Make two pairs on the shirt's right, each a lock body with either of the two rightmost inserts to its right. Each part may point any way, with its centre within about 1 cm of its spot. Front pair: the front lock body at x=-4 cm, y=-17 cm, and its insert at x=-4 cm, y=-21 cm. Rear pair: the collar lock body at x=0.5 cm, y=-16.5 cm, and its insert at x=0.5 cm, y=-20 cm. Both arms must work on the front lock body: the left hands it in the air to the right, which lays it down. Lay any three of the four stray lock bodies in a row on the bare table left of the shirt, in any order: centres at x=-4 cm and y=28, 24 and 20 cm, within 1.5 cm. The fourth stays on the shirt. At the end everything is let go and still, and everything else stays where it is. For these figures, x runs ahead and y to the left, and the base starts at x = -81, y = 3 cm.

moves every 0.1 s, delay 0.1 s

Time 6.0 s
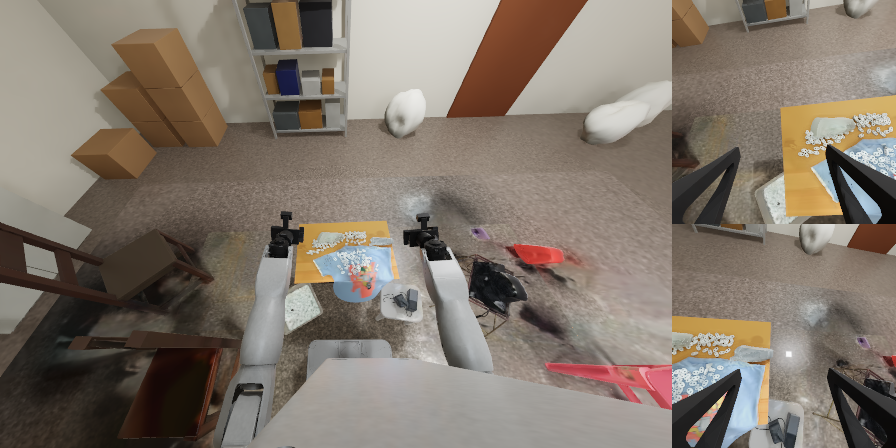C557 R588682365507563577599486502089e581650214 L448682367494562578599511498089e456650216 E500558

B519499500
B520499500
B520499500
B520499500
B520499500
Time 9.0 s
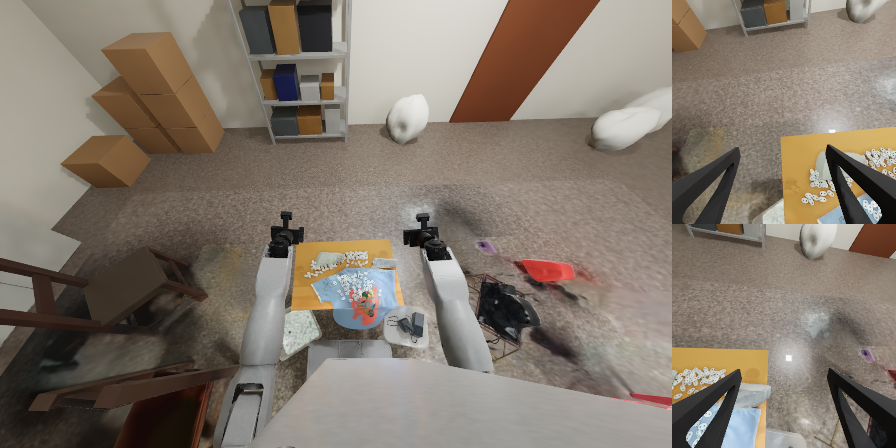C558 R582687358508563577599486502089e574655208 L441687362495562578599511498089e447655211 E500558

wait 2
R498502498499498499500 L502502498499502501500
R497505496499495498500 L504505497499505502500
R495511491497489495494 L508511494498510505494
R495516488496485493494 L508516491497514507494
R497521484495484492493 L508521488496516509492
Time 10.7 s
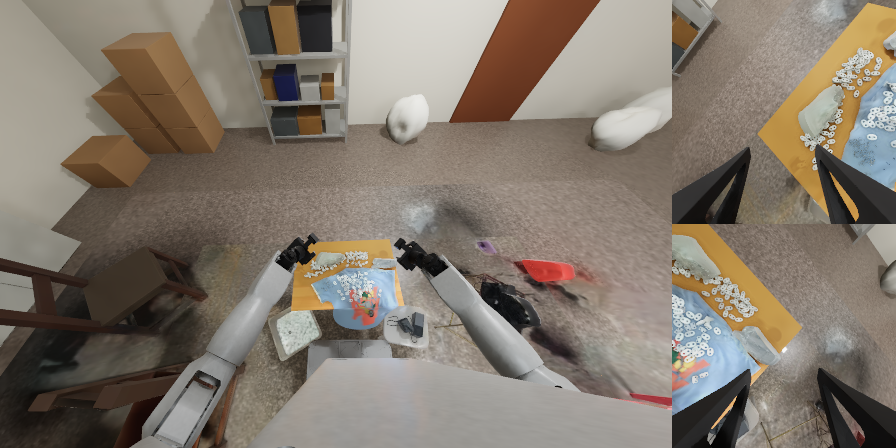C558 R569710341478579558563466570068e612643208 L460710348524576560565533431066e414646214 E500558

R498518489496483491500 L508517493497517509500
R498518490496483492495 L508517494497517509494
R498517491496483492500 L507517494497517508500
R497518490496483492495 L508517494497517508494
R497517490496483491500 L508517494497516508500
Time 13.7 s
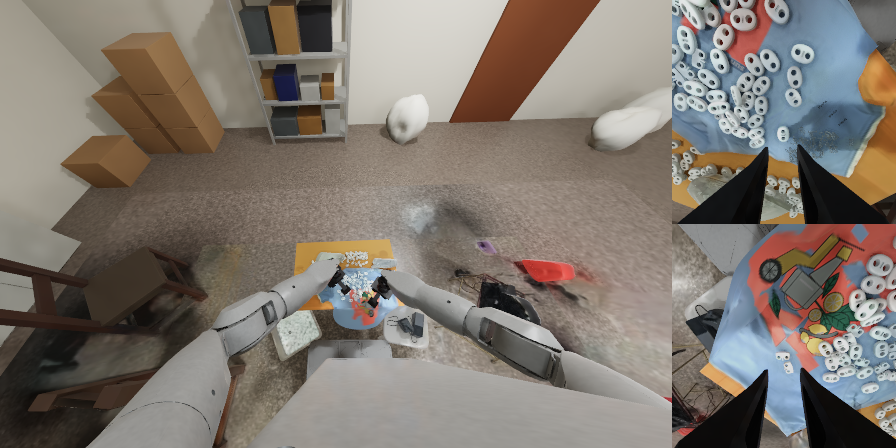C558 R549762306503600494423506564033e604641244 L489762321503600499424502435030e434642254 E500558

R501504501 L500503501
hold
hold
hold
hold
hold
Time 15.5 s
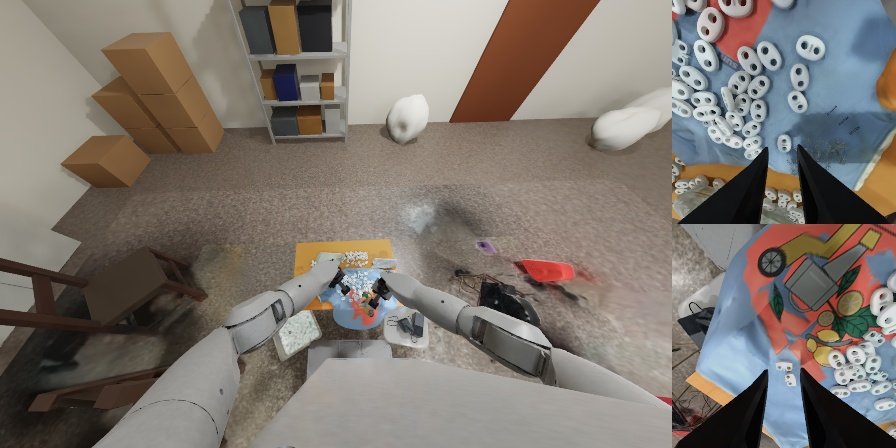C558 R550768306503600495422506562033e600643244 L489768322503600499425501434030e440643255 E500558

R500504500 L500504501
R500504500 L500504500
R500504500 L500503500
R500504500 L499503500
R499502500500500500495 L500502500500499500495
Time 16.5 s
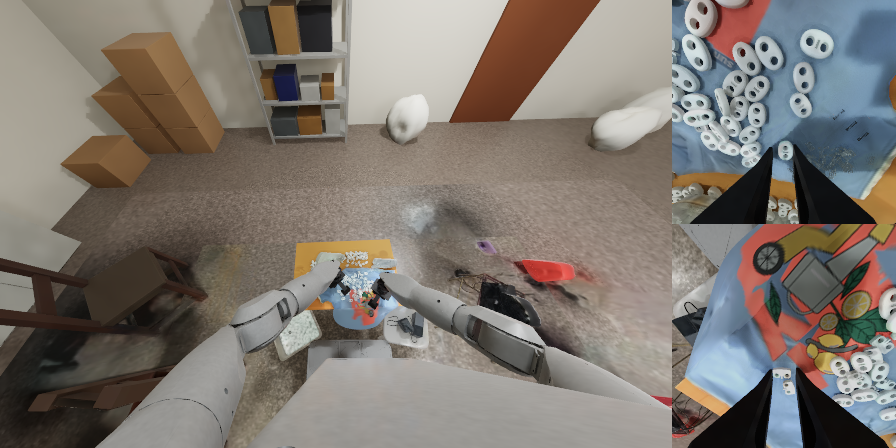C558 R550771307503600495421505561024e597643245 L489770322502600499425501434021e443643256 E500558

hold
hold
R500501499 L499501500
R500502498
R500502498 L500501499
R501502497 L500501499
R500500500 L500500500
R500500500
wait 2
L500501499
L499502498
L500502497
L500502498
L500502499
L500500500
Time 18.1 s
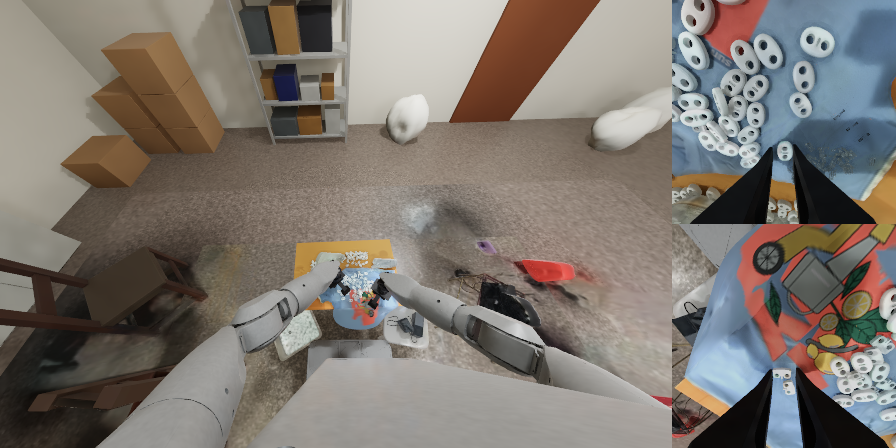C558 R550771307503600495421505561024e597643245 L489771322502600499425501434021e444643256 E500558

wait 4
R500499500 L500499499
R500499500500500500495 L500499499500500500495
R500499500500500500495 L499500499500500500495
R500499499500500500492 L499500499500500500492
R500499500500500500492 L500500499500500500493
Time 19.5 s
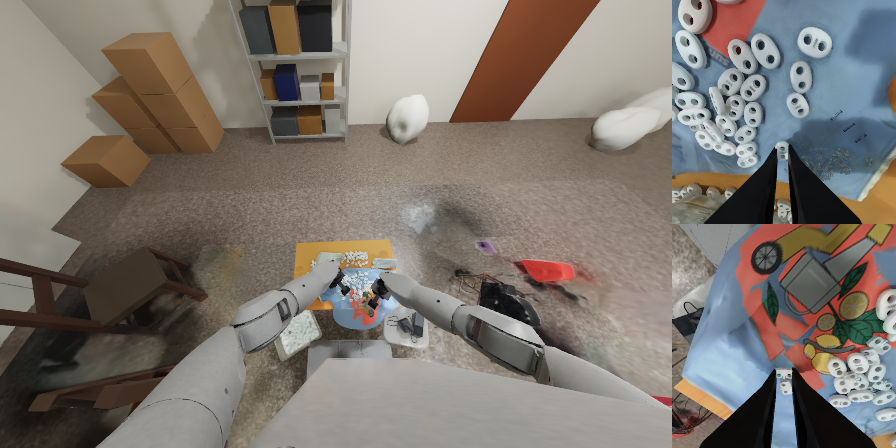C558 R550771307503600495421505561016e598643245 L489771322502600500425502434011e443643256 E500558

R500491500 L500491500
R499486501 L500485501
R500482502 L499482502
R500483502 L498484502
R500486501 L498486502
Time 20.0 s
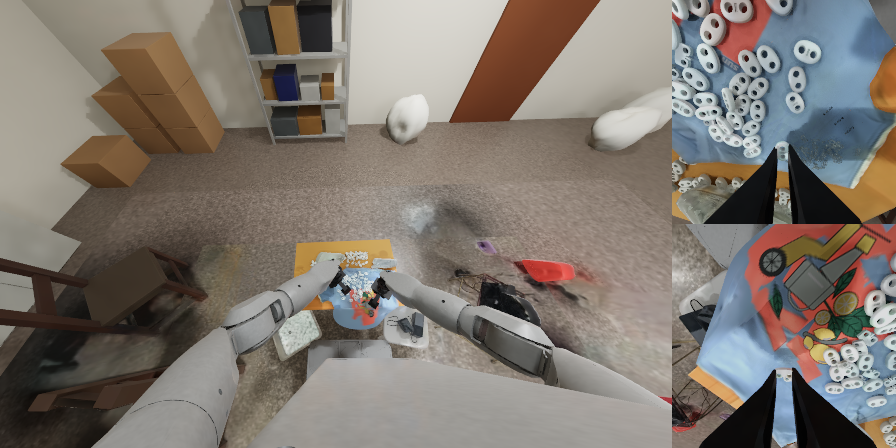C558 R550765307504600495420506560016e601642245 L490766322502600499424501435011e438643255 E500558

R499492500 L498492501
R498497501 L500496501
L500498502
R498499500 L500499501
L500499502
R498499500
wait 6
R502500499500501500500 L494499496500499500500
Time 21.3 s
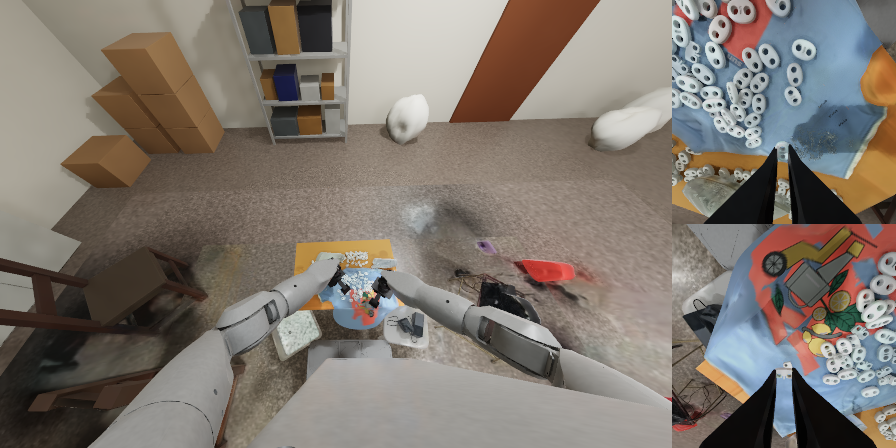C558 R550763307504600495421506561016e604641244 L489763322502600499425501434011e434642254 E500558

R504500498500502500500 L488499493
R508500496500505500500 L475501487500497501500
R511501494500506500500 L465503481500495501500
R511501494500505499500 L466503480500496501500
R513501492500506499500 L466503480499497501500
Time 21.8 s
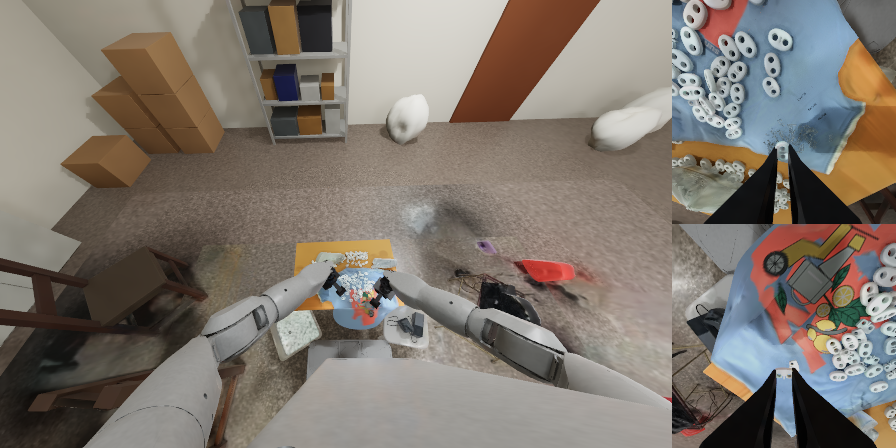C558 R552763306503600495425505566016e606641242 L481763318502600500428501431011e427642250 E500558

R513500492500508500500 L467501481500496500500
R515501492500508500500 L468500482500495499500
R517502491500508499500 L466501480500496500500
R515502491500508499500 L463502478500496501500
R513501491500508500500 L463502479500496500500
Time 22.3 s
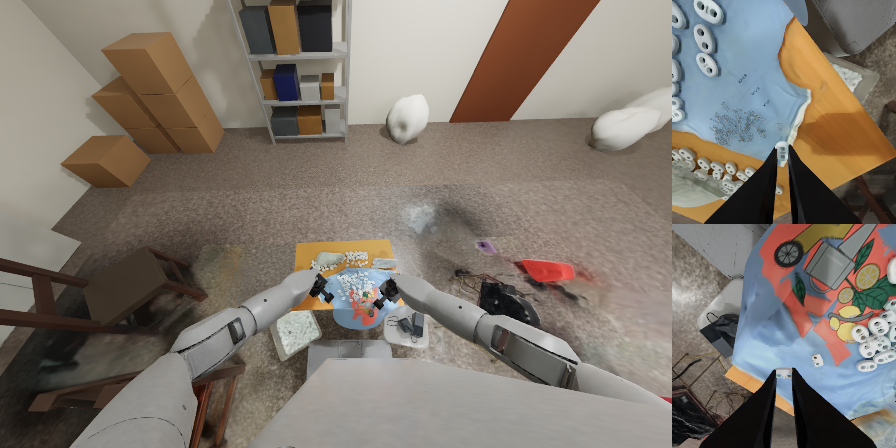C558 R559763302503600495434506575016e609641238 L466763309502600500433501426011e414640242 E500558

R512502493500507500500 L465501479500496500500
R512504494500506499500 L465501480500495500500
R510505494500505499500 L468501481500496500500
R506504497 L479501486
R505506497 L483503489500498500500
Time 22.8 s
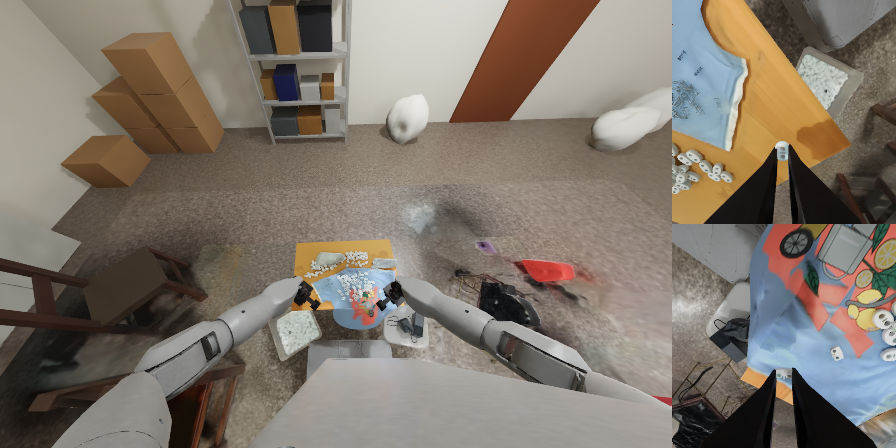C558 R563764299502600495443506582016e611641235 L449763300502600500439501421011e402637234 E500558

R505508499500502500500 L486505491
R506509498 L486505491500498500500
R504508498 L487505491
R501507498 L491507494
R500507499 L496509498
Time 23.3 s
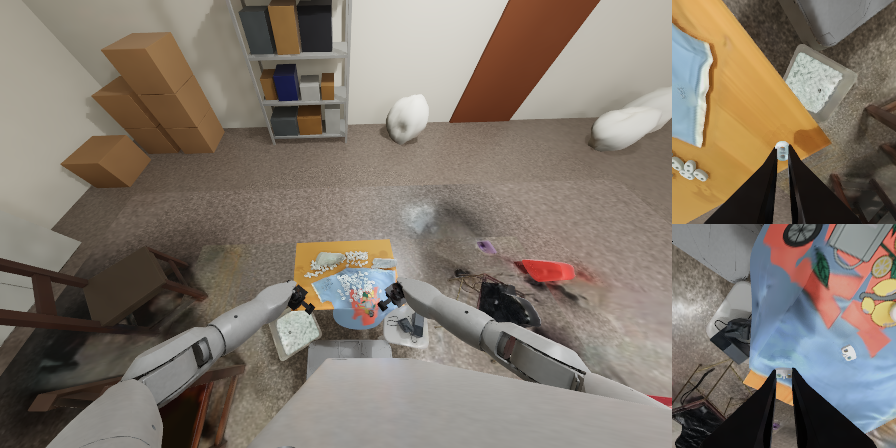C558 R565767299502600495444506583016e611641234 L443765297502600500441501419011e400636231 E500558

R501506499 L497509498500499500500
R502506500 L501509498
R502505500 L502507498
R502505500 L502508498
R502505501 L501508499
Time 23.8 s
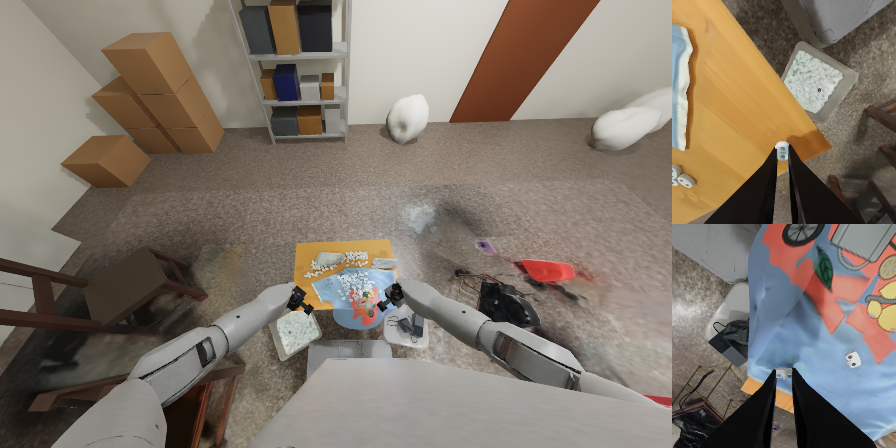C558 R565769299502600494445506583016e609642234 L442769297502600500442501418011e401637231 E500558

R502504501 L501506499
R502502501 L502502500
R502501501
R502501501
hold
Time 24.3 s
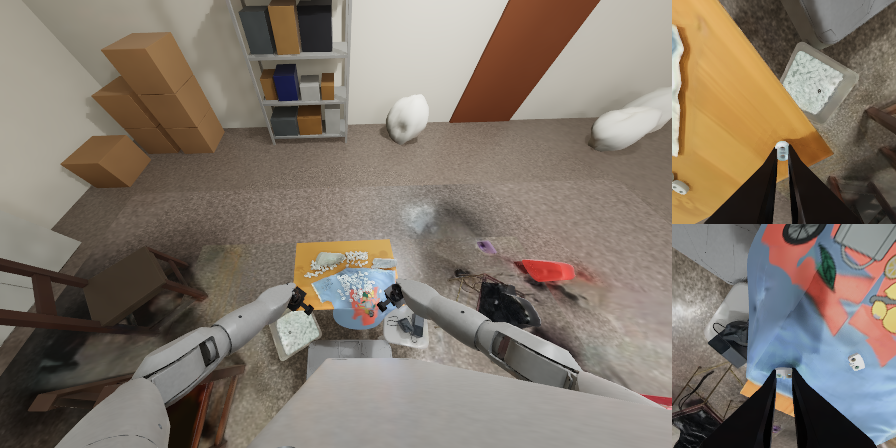C558 R565770298502600494445506583016e608642234 L442770296502600499442501418011e403638231 E500558

hold
hold
hold
R500500500500501500514 L500501499500500500514
R500500500500501500513 L500500499500500500512
R500500500500500500508 L500500500500500500508
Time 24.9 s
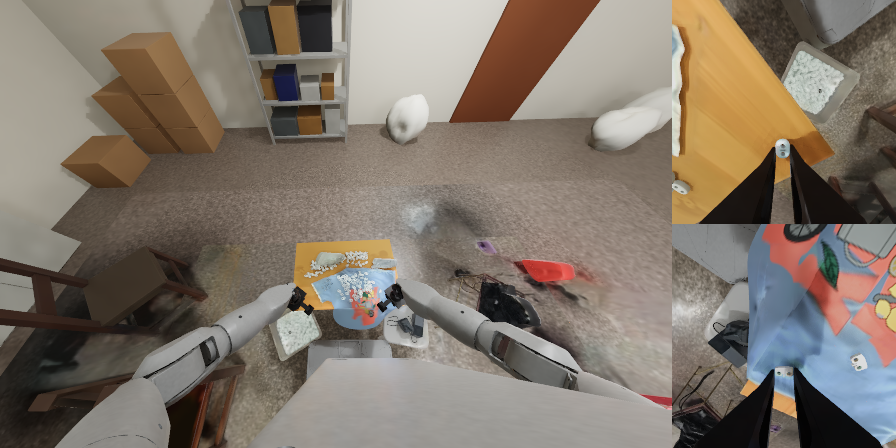C558 R565770298502600494445506583024e608642234 L442770296502600500442501418018e403638231 E500558

hold
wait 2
R500494499 L500496499
R500489500 L500493500
R498480501500502500500 L501486501
R499475502500505500500 L501480500
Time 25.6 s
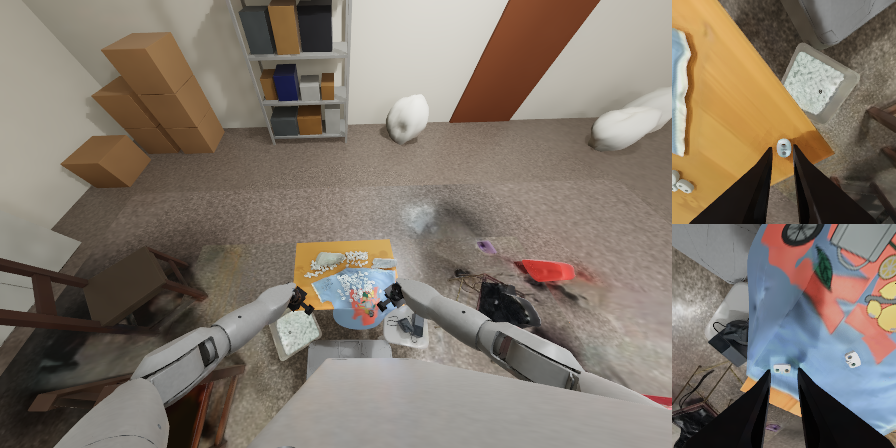C558 R565768299502600494445506583028e609642234 L443769296502600500442501419021e402637231 E500558

R496480504500510500500 L509479503500498500500
R494488505500514500500 L516481506500497500500
R491495504499516500500 L527488509501496500500
R485497502499516501500 L537493511501496499500
R486499501499510501500 L531496508500497499500
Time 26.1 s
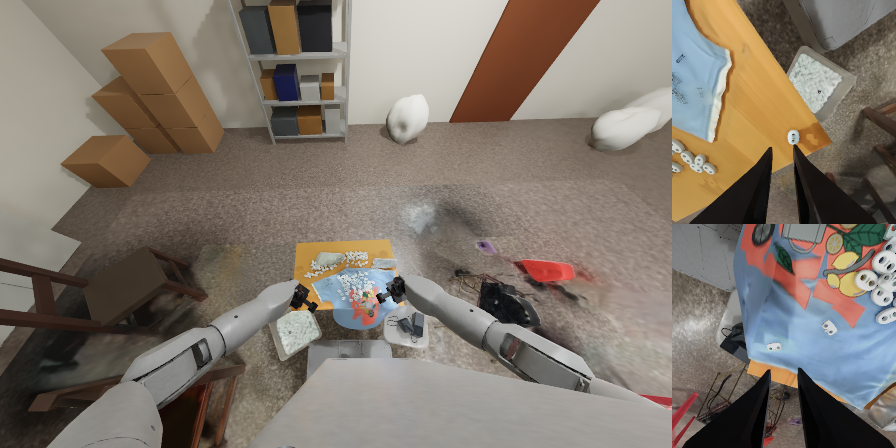C558 R564761303502600495465506594028e611641233 L448762298501600500445500417021e400636231 E500558

R489500501499510500500 L532497509500497499506
R492500503499514500500 L532497513500495500506
R495500503500512500500 L527497512500496500500
R493500502500512500500 L532497512500496499500
R492500502499514500500 L534497511500495499500
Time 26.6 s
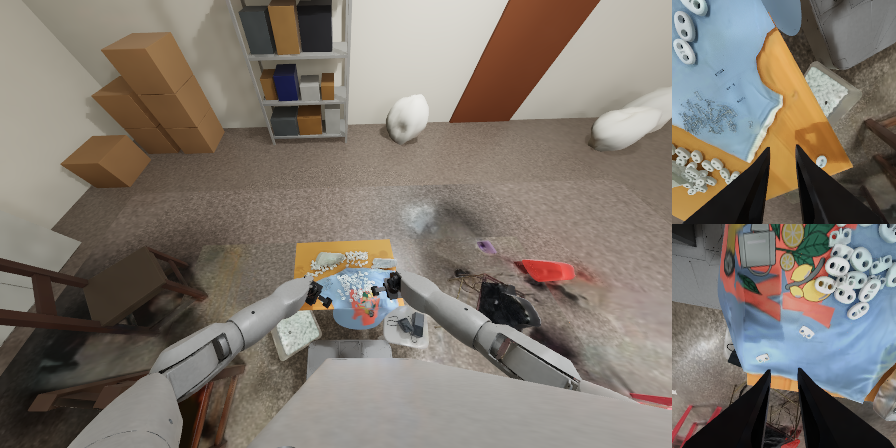C558 R560760306501600495485505599028e606644232 L464761302502600500449501414026e410641234 E500558

R492501501499512501500 L527498510500496500500
R491500503500512501505 L531498510500497499500
R492500504500514500505 L533498511500496500500
R493501502499511500500 L527498510500496500500
R491500502499512500500 L532497511500496499500
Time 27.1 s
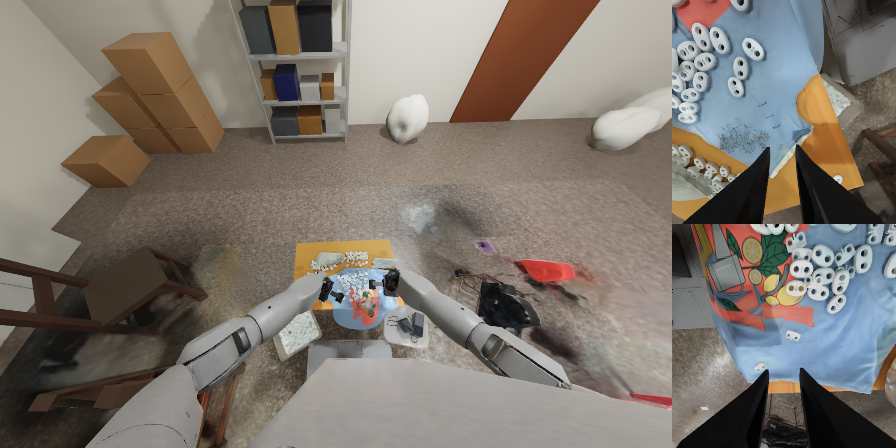C558 R557759308500600495508505600032e601646231 L478760306502600500455501411026e420644238 E500558

R491500503499514500500 L531498511500496500500
R492500503500512500500 L524499510500496500500
R492502501500511500500 L522501509
R493504501499511500500 L518505507500497500500
R493504500499509501500 L514506506
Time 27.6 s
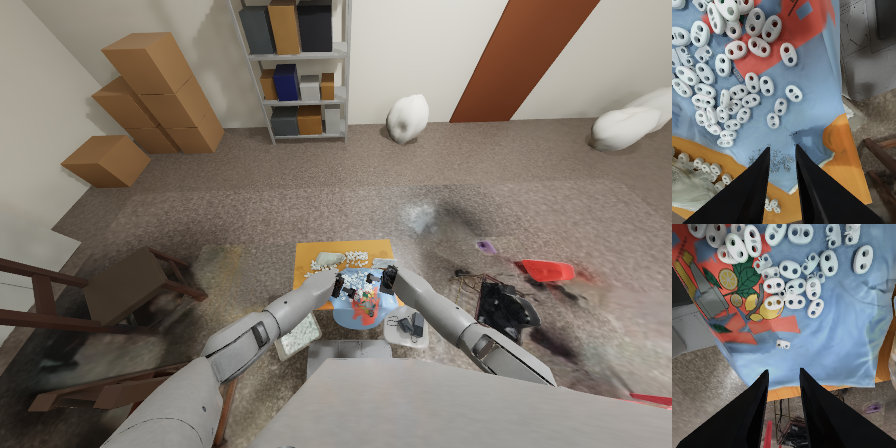C558 R554759311499600495529505595032e595648231 L491761309502600500459501409026e430647241 E500558

R494506500499506501500 L509506504
R496509499500504500500 L505505504
R498510499e485504498 L502505503
R497507500499502501500 L501505502
R496505498 L500503502
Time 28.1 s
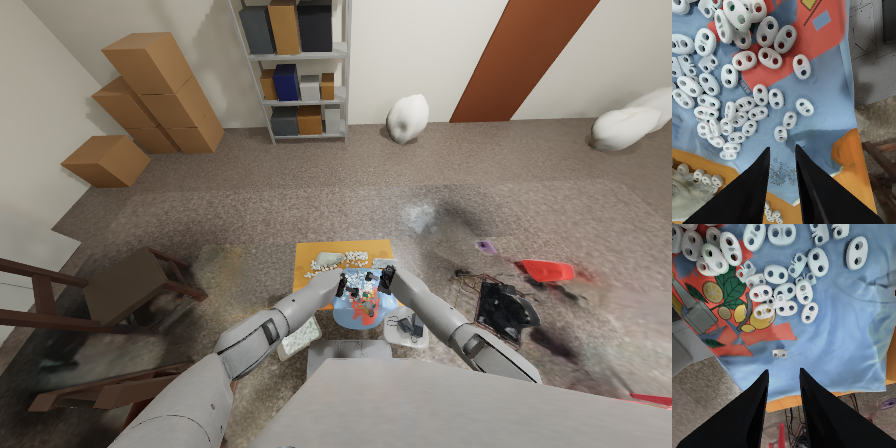C558 R554763312499600495538505592032e590650230 L494764310502600500461500408026e436647242 E500558

R497505497 L501503502
R498506498 L501503502
R499506499 L500503502
R498503500 L500501502
R498500500 L500499502
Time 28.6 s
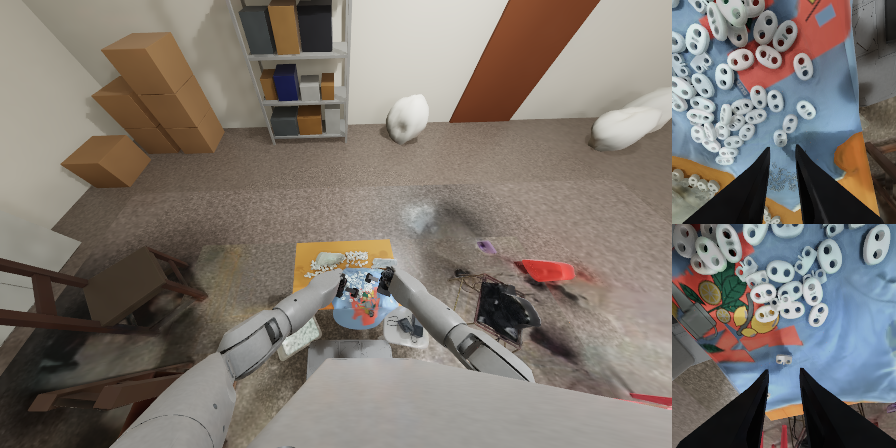C558 R553766310498600493538507592032e587650230 L494766310502600500461500408026e438648243 E500558

L500499502
L500499502
L500499502
hold
hold
hold
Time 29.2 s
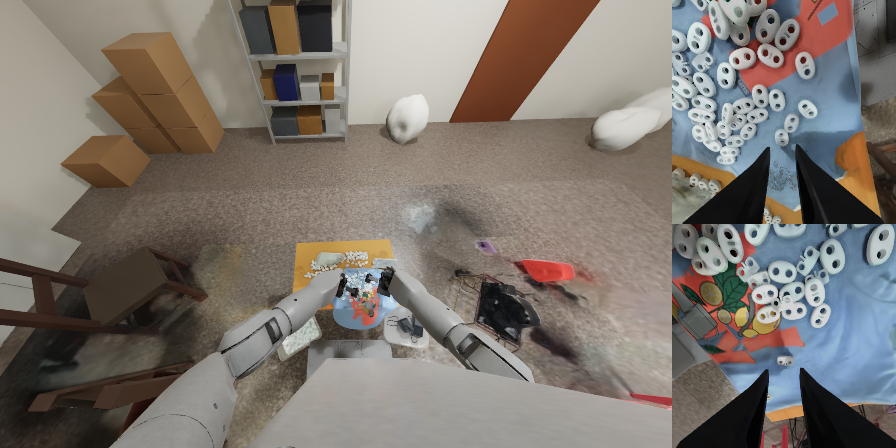C558 R553766310498600493538507592032e587650231 L494766311502600500461500408026e438648243 E500558

hold
R499503501501501500500 L499503501
R499505501 L500505503501502500500
R497506500500502499500 L500506503500503500500
R498506500 L500505503500503500500
R499505501 L501505502
R500504502 L501505500
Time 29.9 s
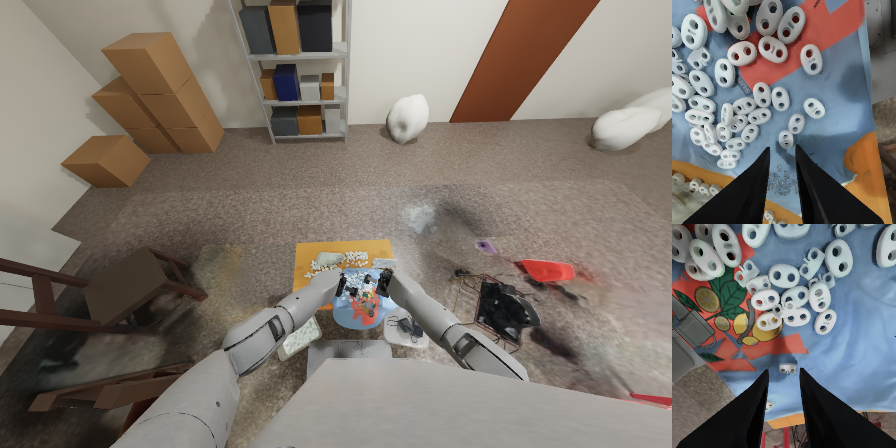C558 R552769310499600494540506592032e584651231 L494768313502600500459501409026e440647244 E500558

R501504503 L501504498
R501504502 L501503498
R500502502500501500495 L501502499500501501495
R500500502500500500495 L500501499500501501495
R501500502500500500492 L501500499500500500492
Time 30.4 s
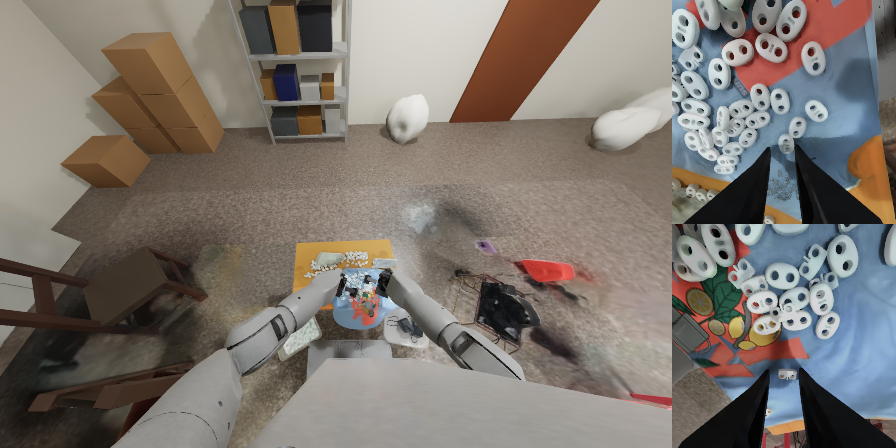C558 R552770310499600494540506591029e583651232 L494770312502600500458501409024e441648245 E500558

R501500502500500500494 L501500499500500500493
L500500499500500500495
hold
hold
hold
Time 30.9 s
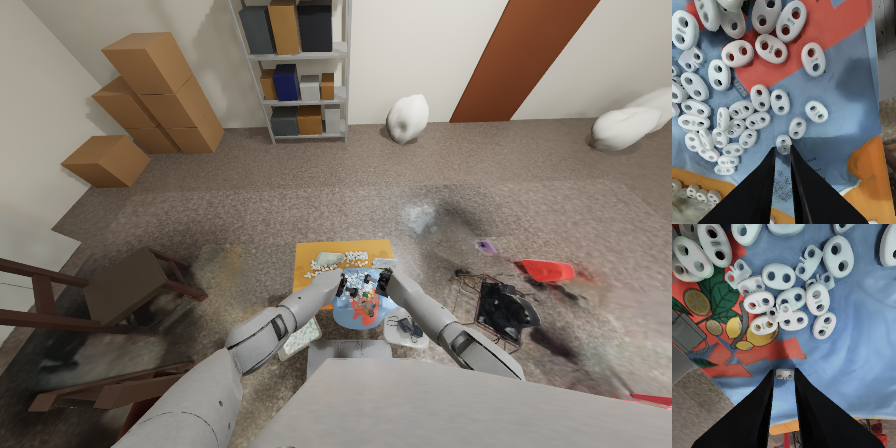C558 R552770310498600494540506591022e582651232 L494770312502600500458501409015e442648245 E500558

hold
R500500499 L500500500
R500501499 L500501500
R500502498 L500502500
R500502498e494502496 L500502499
R500502498e494502495 L500502498
R498502496 L501501498
R499503493 L501502498
R500504492 L501502498
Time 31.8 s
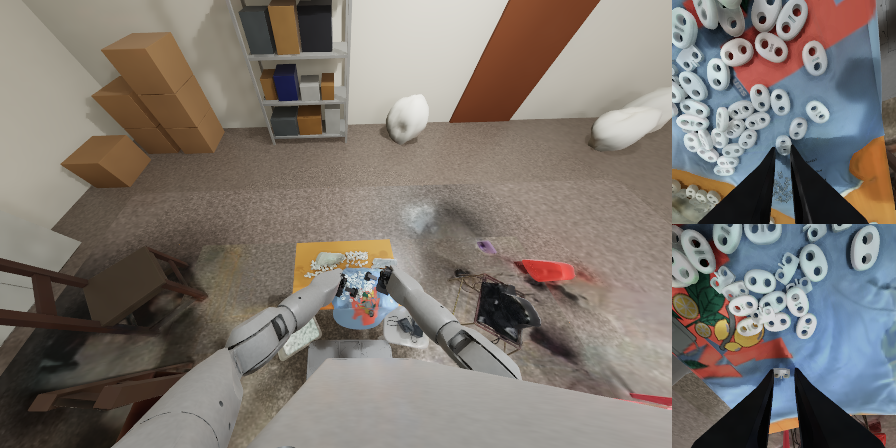C558 R553770313498600496541504591022e581651232 L494771313502600501459501409015e442648245 E500558

R499504492 L501502498
R499503494 L500502498
R499503496 L500502497
R499503497 L500502497
R500502498 L500503497
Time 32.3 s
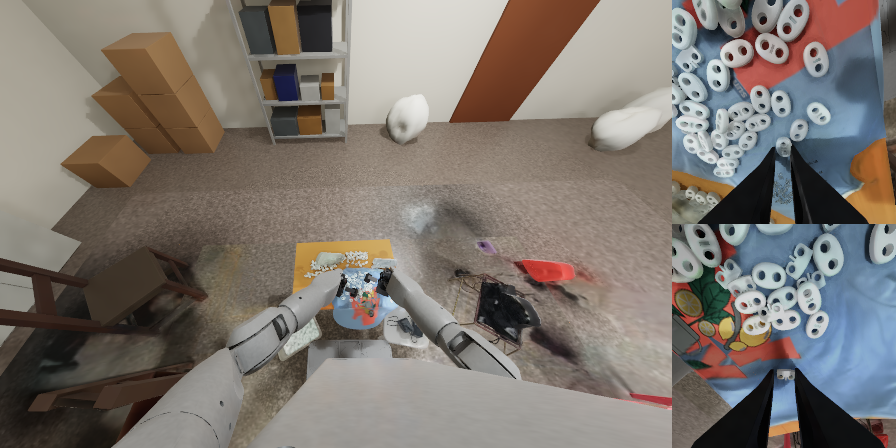C558 R553771312498600495541505591022e581651232 L494771313502600501459502409015e442648245 E500558

R500500500 L500500500
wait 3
L500499499
R500500499 L500498499
R500500499500500500495 L500499499500500500495
R500500499500500500495 L500499499500500500495
R500499499500500500492 L500500499500500500494
R500499499500500500493 L500500500500500500495
R500499499500500500493 L500500500500500500495
R499499499500500500495 L500499500500500500495
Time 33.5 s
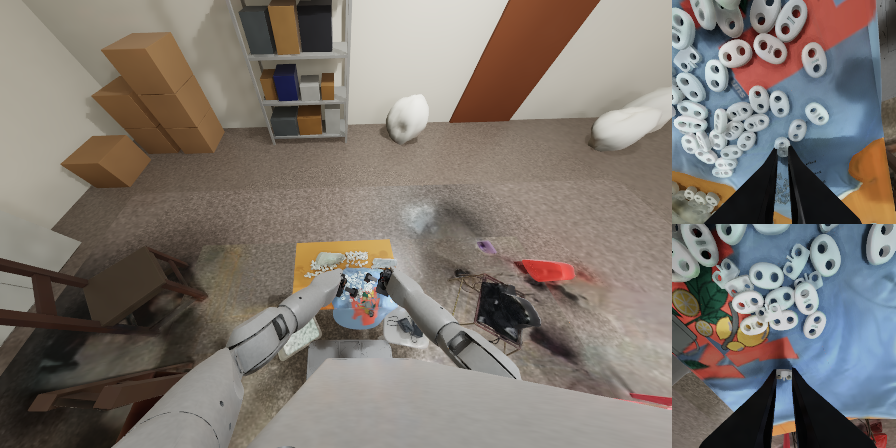C558 R553771312498600496541505591016e581651232 L494771312501600501459501409011e442648245 E500558

R499500499500500500495 L500499500500500500506
R499496498500500500506 L500495500
R500491498 L500491499
R500486499 L499486500
R503482503 L498484500
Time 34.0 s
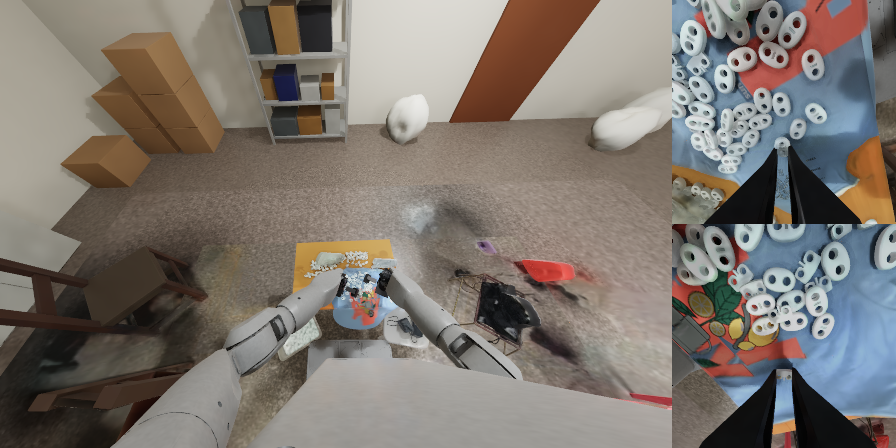C558 R551769310498600494541506591016e582651230 L495768312502600501458502409011e440647244 E500558

R504482506 L497485500
R504485506 L497487500
R502491504 L498493500
R501496503e497501498 L499498500
R501498503e496501498
